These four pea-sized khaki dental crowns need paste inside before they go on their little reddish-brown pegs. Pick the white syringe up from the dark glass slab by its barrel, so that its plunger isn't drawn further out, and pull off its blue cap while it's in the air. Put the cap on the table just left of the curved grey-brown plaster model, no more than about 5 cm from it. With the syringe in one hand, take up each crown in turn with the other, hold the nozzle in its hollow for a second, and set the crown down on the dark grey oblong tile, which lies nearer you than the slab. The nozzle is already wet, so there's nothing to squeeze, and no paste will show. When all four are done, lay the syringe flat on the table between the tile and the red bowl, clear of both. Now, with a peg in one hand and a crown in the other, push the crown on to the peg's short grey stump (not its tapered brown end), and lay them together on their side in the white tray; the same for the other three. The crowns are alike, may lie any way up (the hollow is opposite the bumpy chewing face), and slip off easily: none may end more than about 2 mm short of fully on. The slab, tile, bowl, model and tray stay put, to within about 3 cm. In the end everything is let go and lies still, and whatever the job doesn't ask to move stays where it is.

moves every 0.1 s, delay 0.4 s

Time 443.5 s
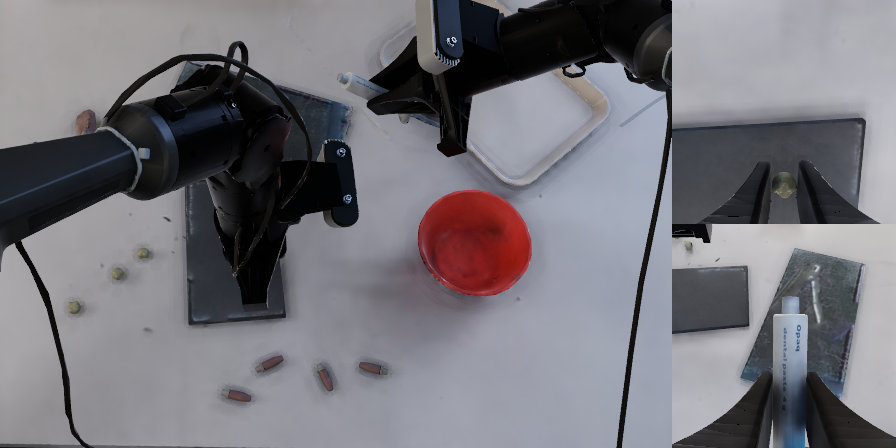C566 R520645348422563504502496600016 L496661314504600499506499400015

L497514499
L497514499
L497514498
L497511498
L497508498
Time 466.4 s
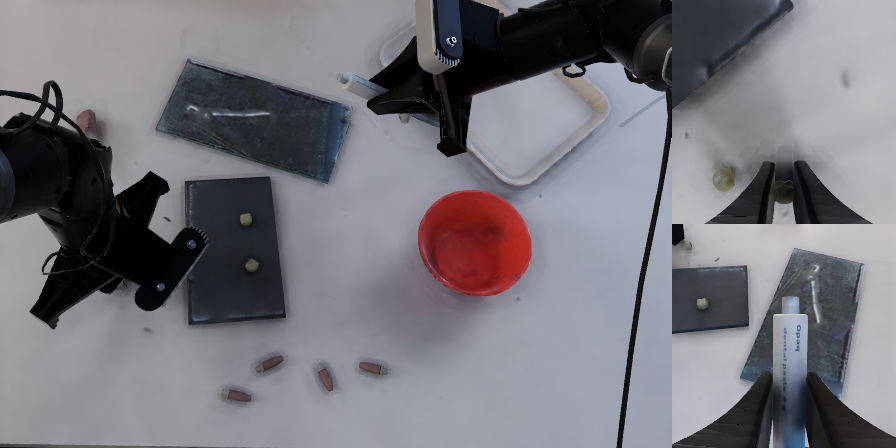C566 R520645348422563504502496600016 L462670309501600500445500416010

L502493517516481491500
L502493518515480490500
L503493518515480489500
L503493518514480488500
L504493518514480487500
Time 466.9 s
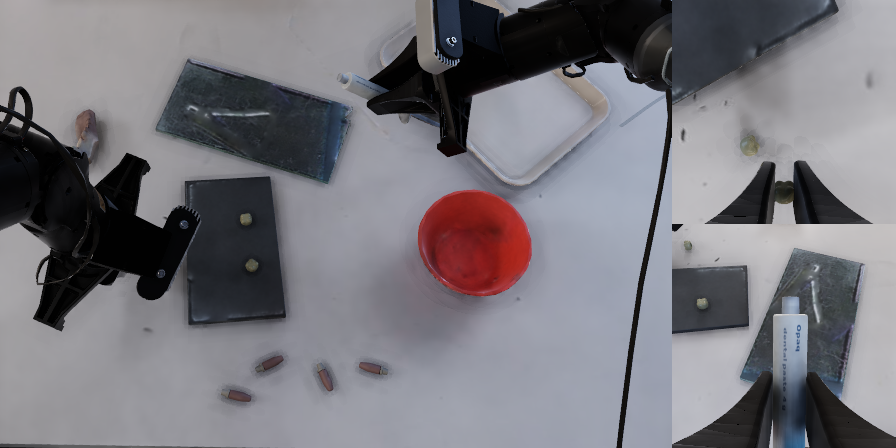C566 R520645348422563504502496600016 L462665312507599515465516408010

L504492518513479487500
L504492518513479486500
L504491518512480485500
L504491519512481484500
L504491519511481483500
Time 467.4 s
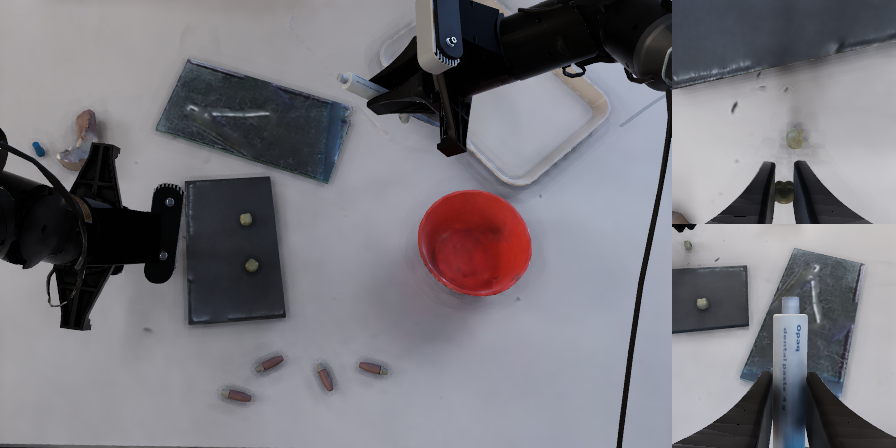C566 R520645348422563504502496600016 L462665317513594532490533406010

L503492519511481482500
L504494518510483482500
L505495517508484481500
L505495517508484481500
L505495517508483481500
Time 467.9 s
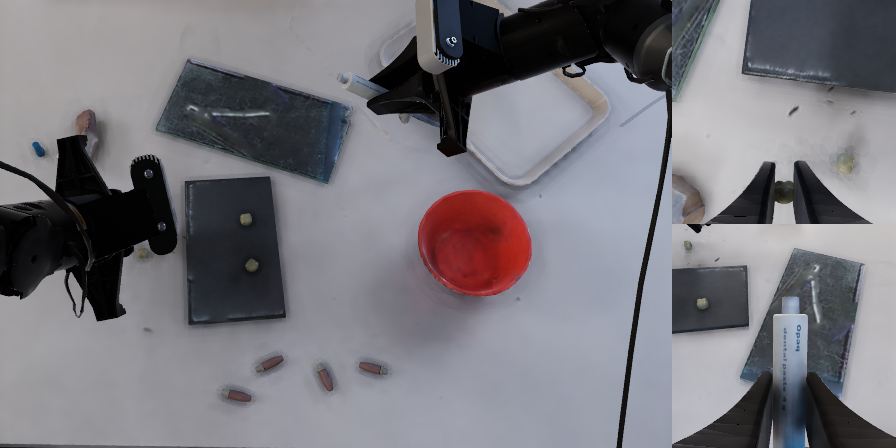C566 R520645348422563504502496600016 L462663323518585550524545414010

L504495517508484481500
L504495518507484480500
L504495518507484479500
L504495517507485478500
L503495517507485478500
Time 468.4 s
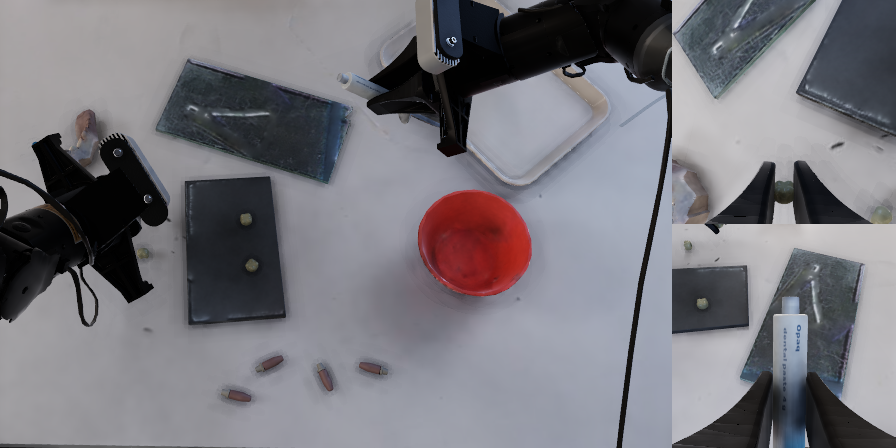C566 R520645348422563504502496600016 L463663328523574563553544428010

L503494517506486477500
L503494517506486477500
L504494517506487476500
L504495516506488476500
L503495515506490478500
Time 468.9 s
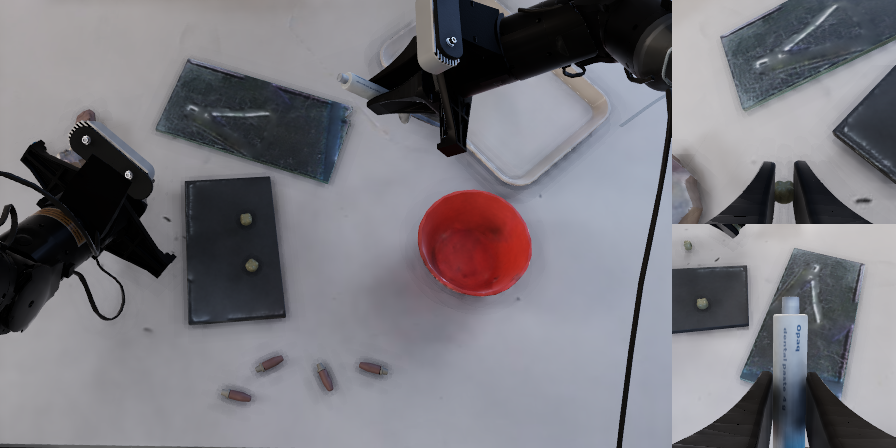C566 R520645348422563504502496600016 L463663334527563573577531445010

L503495514505492481500
L504498511505495486500
L505501508504497491500
L505500507504499495500
L505499507503500496500
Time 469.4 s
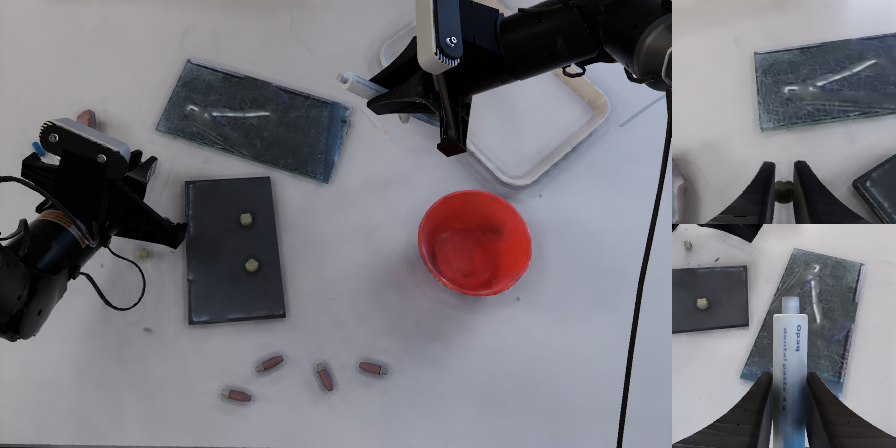C566 R520645348422563504502496600016 L463664339529550582592507462010

L504499507503500497500
L505501506503500497500
L505501505503501498500
L505498506503501498500
L504498505
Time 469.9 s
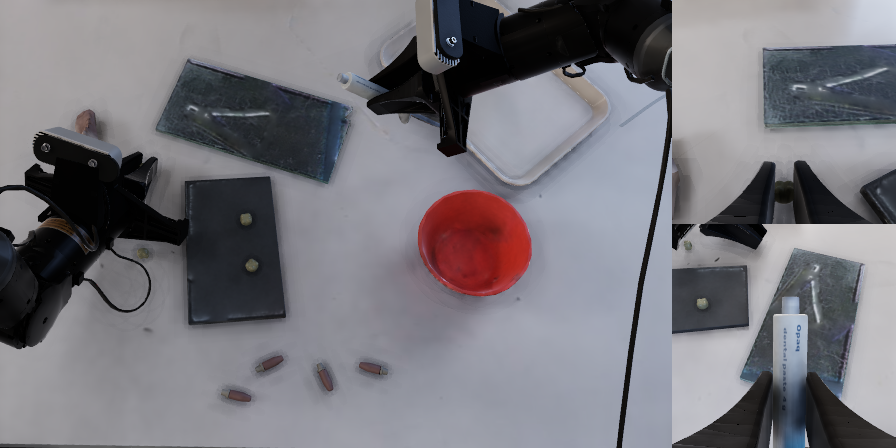C566 R520645348422563504502496600016 L462668340530548583594502465010

L504498504
L504498503
L504498503
L504498502
L503498502
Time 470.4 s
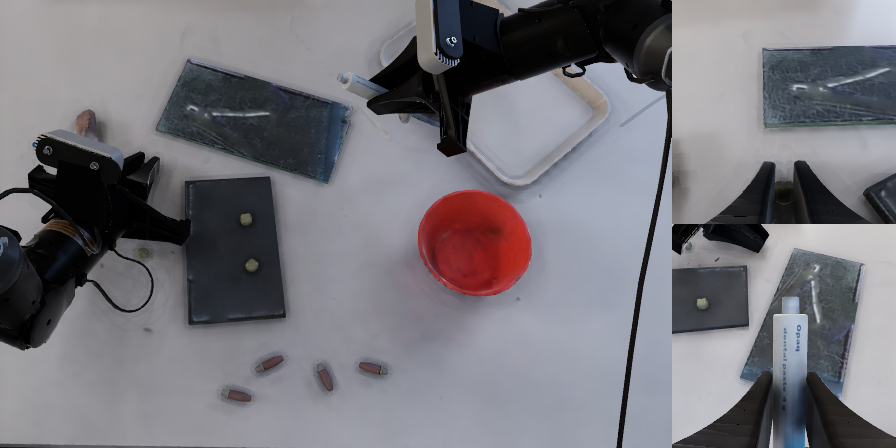C566 R520645348422563504502496600016 L463668341530546584594502465010

L502498501
L502499501
hold
hold
hold
hold
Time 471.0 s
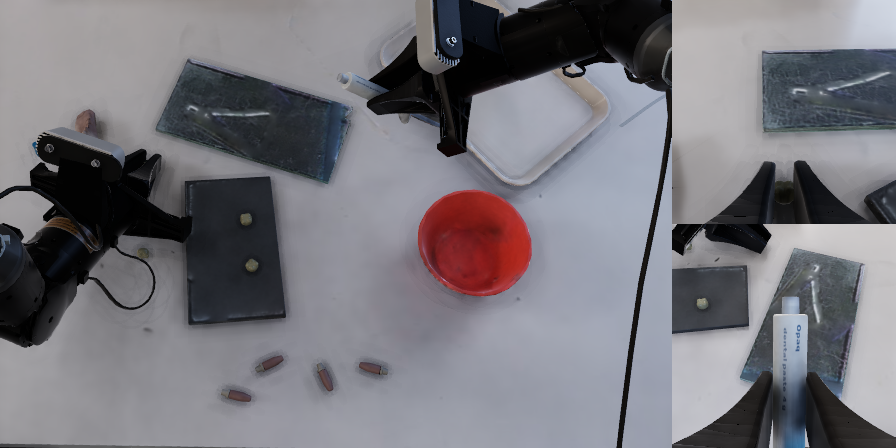C566 R520645348422563504502496600016 L463668342530545584594501465010

L500499500501500500515
L500499500501500500515
L500499500500500500509
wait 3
L500489500500500501505
L500478500499501502505
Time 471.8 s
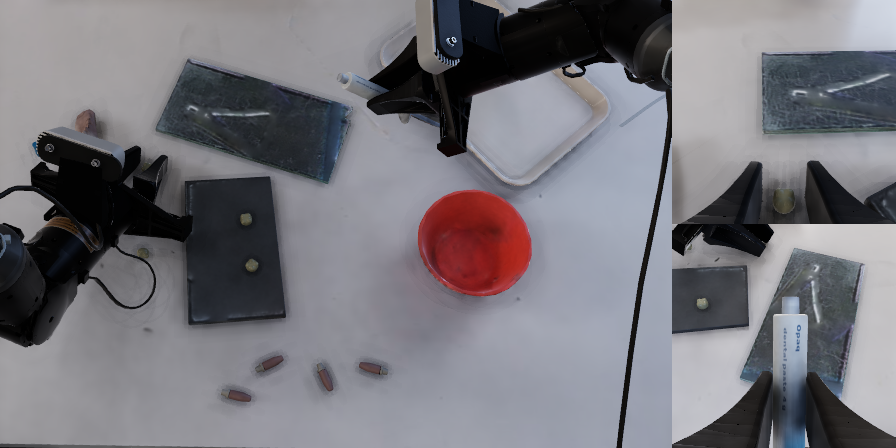C566 R520645348422563504502496600016 L463668342530545584594501465024

L500481499497503509500
L499491497494506515500
L498500497492508520500
L499501498491509522500
L499501499491510522500
L500501498491511521500
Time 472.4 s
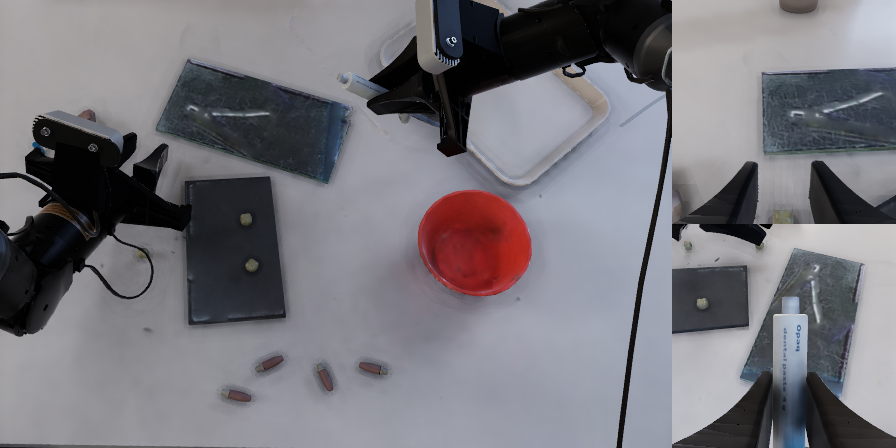C566 R520645348422563504502496600016 L463663342530547583593504464029

L499501498490511520500
L499500497489512519500
L500500497488513519500
L500500497488513518500
L499500497488514518500
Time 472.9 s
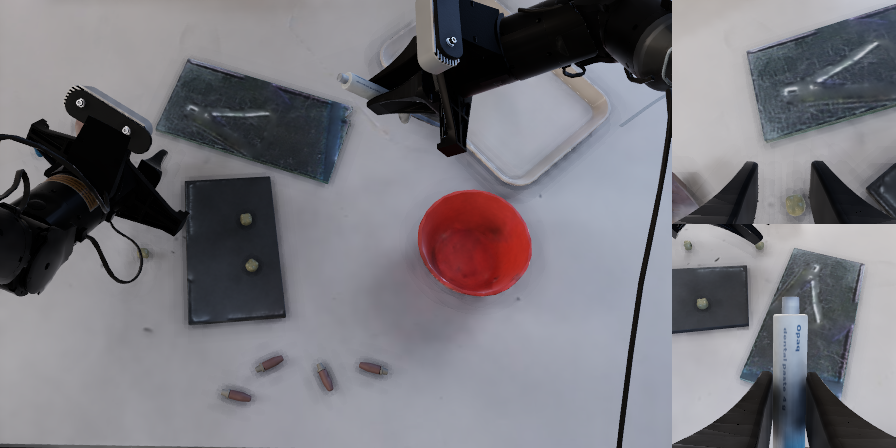C566 R520645348422563504502496600016 L464663342525564573583525450029

L498499497487514517500
L498499497487514516500
L499499496486515515500
L500500495484516513500
L499502495483515513500
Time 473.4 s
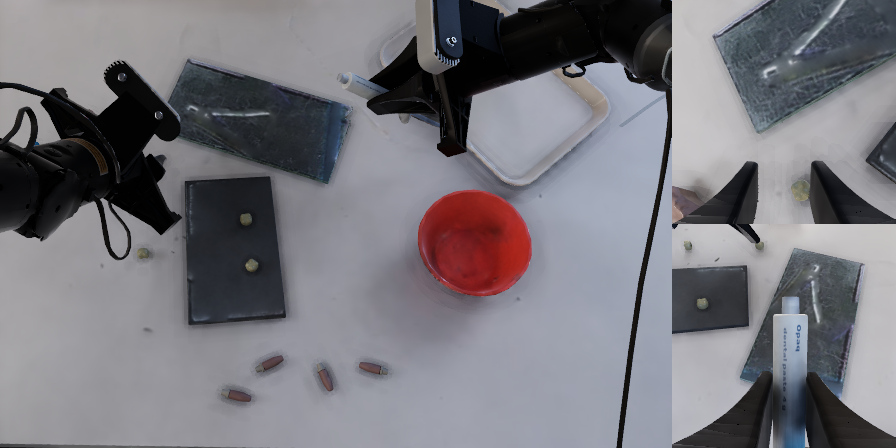C566 R520645348422563504502496600016 L464663342518581556563534430029

L497504494482515513500
L496504494482514512500
L495504493482515511500
L495503493481516511500
L495503493481516509500
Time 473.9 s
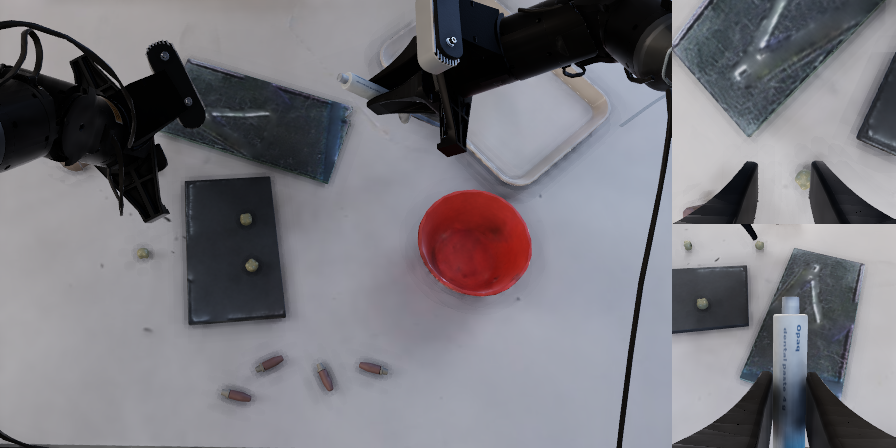C566 R520645348422563504502496600016 L466662343512592537540529413029

L495503493481516509500
L495503493483514507500
L496502493485511505500
L495502493490507503500
L496502494494503502500
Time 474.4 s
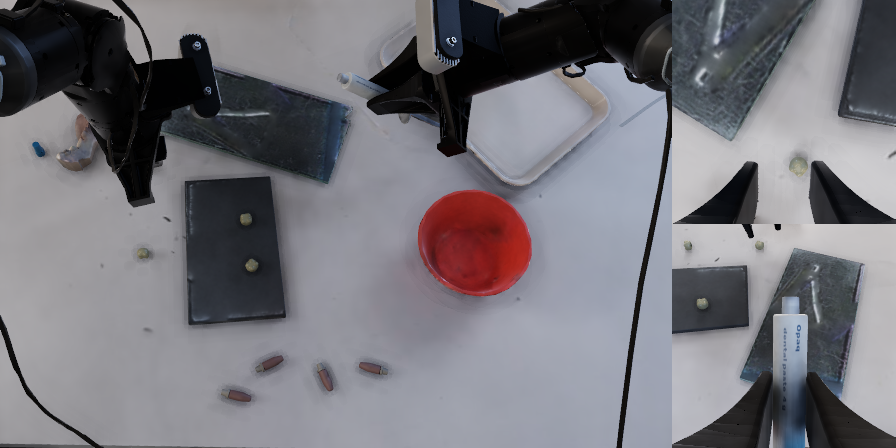C566 R520645348422563504502496600016 L466662343505599516519515403029

L497501496496501501500
L497501497497500501500
L497501496
L497502496
L497502497
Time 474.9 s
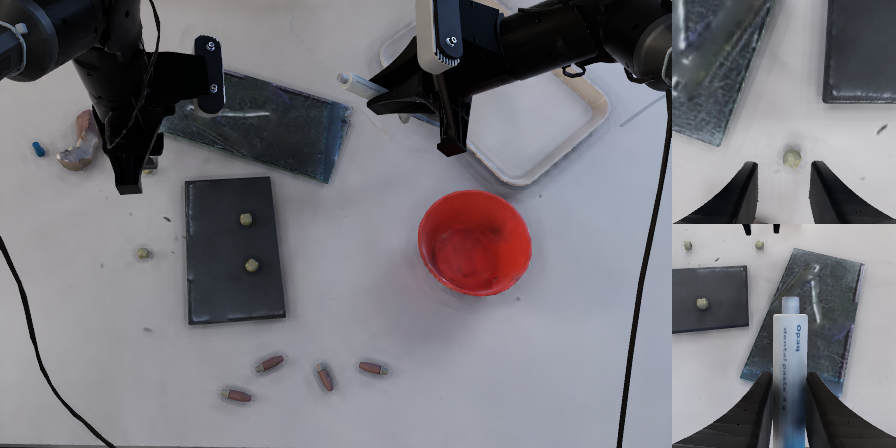C566 R520645348422563504502496600016 L466662342501600503507503400029

L498501498
hold
hold
hold
hold
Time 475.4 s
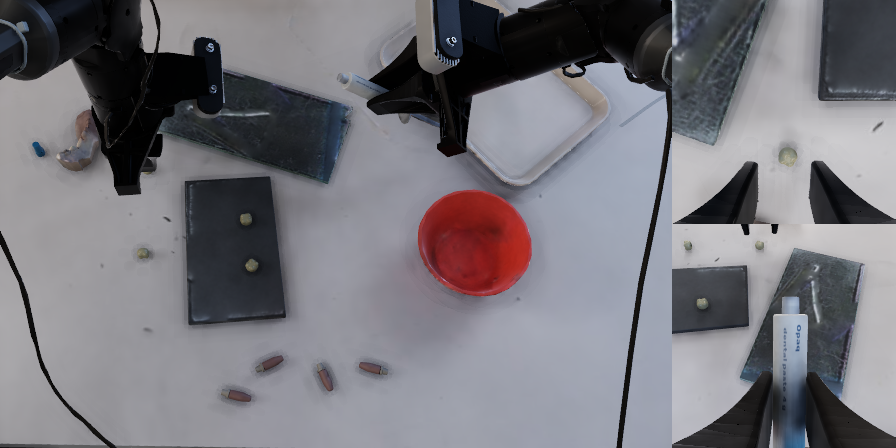C566 R520645348422563504502496600016 L465663341500600501507501400029

L499505499
L498510498
L498510498
L499513498
L500512499
L500512500
L500512500
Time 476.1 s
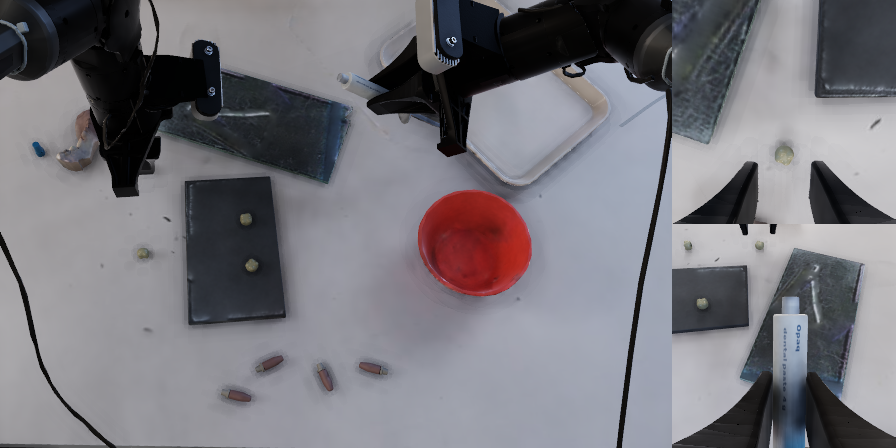C566 R520645348422563504502496600016 L465664341500600500507500400029

L500512500
L500512499
L500510499
L501507499
L501504499
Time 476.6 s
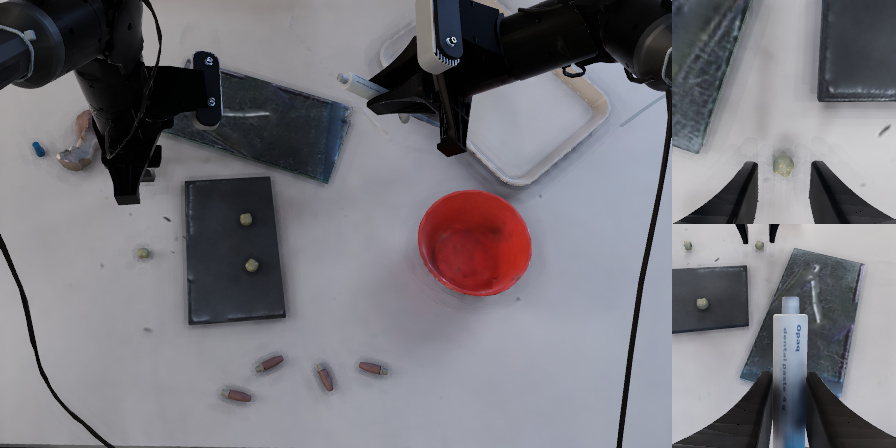C566 R520645348422563504502496600016 L464668341500600500507500400029

L501503499
L501503499
L501503499
L501502499
hold
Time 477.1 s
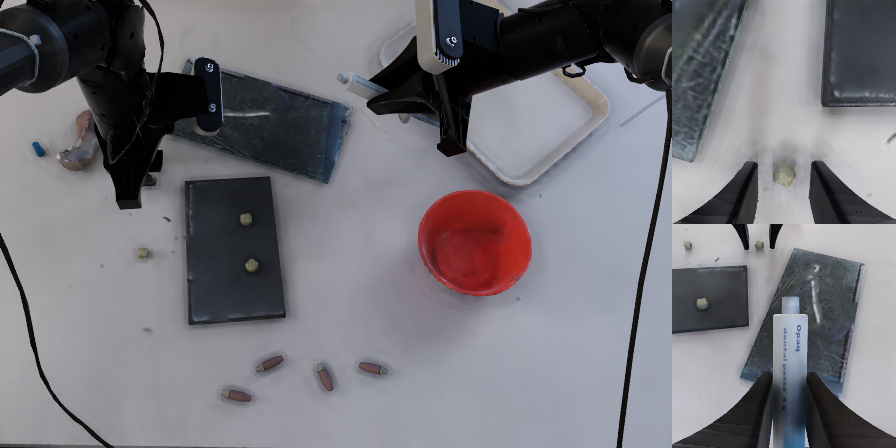C566 R520645348422563504502496600016 L464670341500600500507500400029

hold
hold
hold
L500500500500500499479
L500500500500500499479
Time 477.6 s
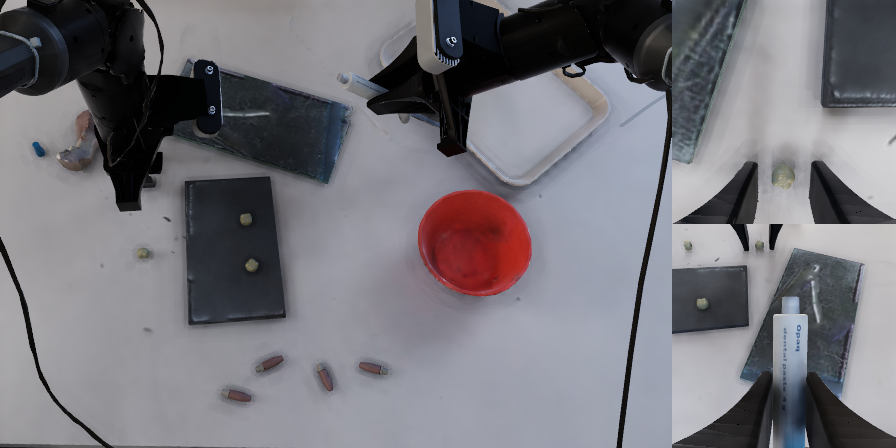C566 R520645348422563504502496600016 L464670341500600500507500400029

L501500500500501500490
L500500500500500500495
L500500500500500500495
L500500500500500500495
L500486499
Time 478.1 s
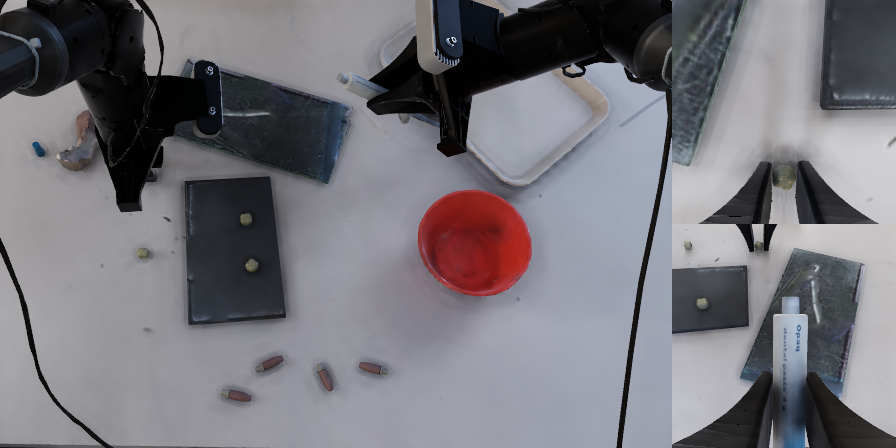C566 R520645348422563504502496600016 L464670341500600500507500400014

L501472499
L514468497500501492490
L527468495499503486490
L539474495500504480490
L544478495500504477490
L532483497500502483490
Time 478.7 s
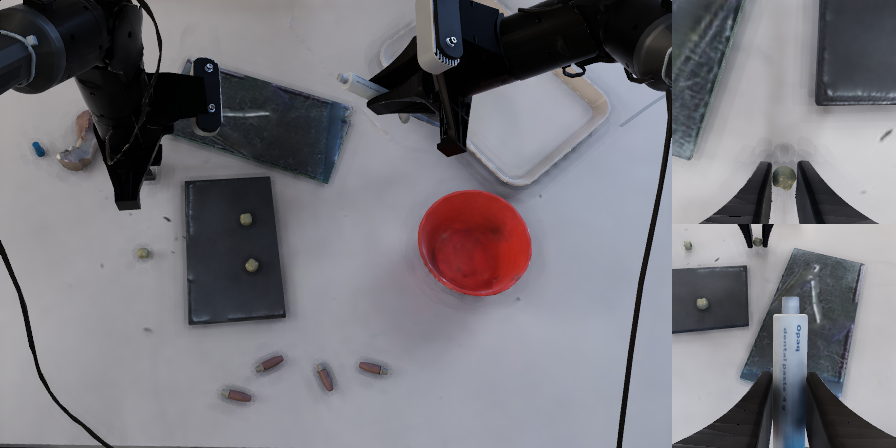C566 R520645348422563504502496600016 L465667340501600500507500400014

L532482499502502482490
L534480499502501480490
L527482500503501484490
L529478503504501483490
L533474505505500480490
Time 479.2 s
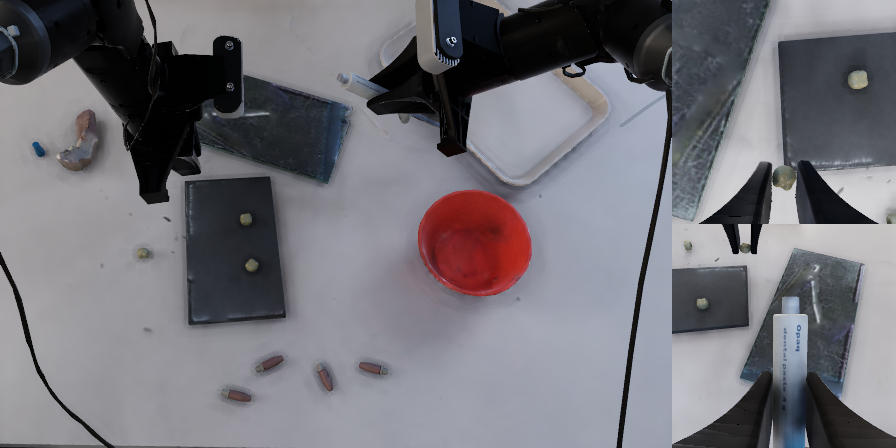C566 R520645348422563504502496600016 L478660338525597498503497400014

L537468507507500477490
L538464509508498475490
L535460512510497475490
L532458515510496476490
L527456518511495477490
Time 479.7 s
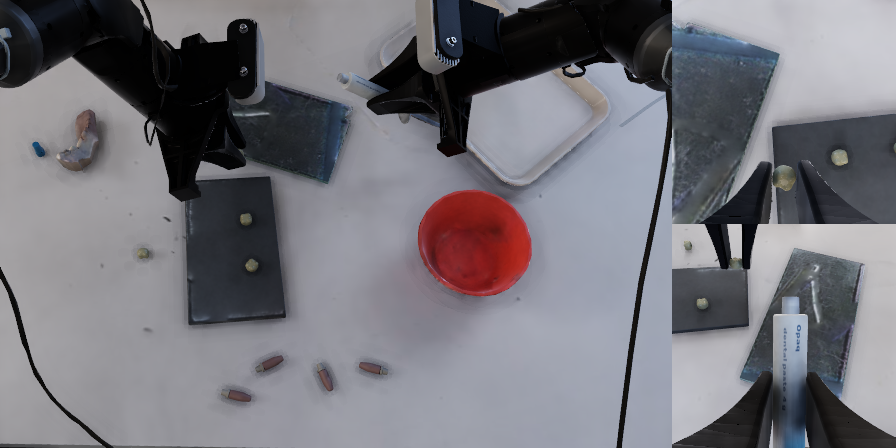C566 R520645348422563504502496600016 L492653338551586500501500400014

L524455519512494477490
L518467515509495484490
L513480510506496490490
L510489506503498495490
L509493504502499497490
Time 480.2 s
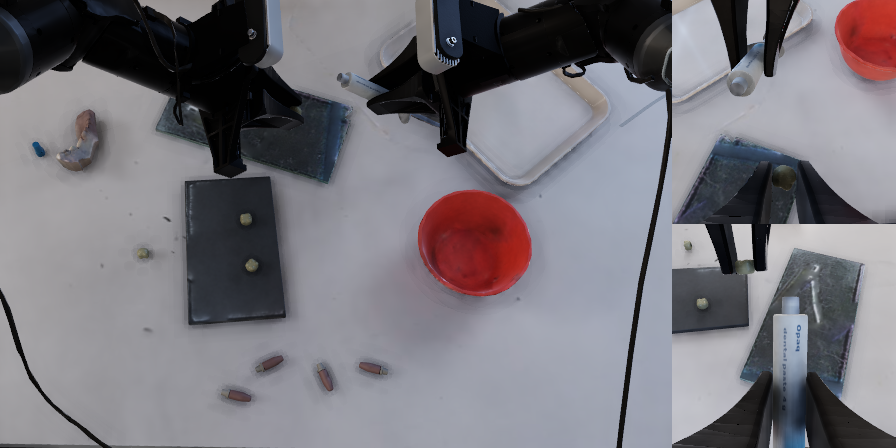C566 R520645348422563504502496600016 L504639343575565514509511401014

L511495503502500497490
L510496502501500497490
L508496502
L506496502
L505495501
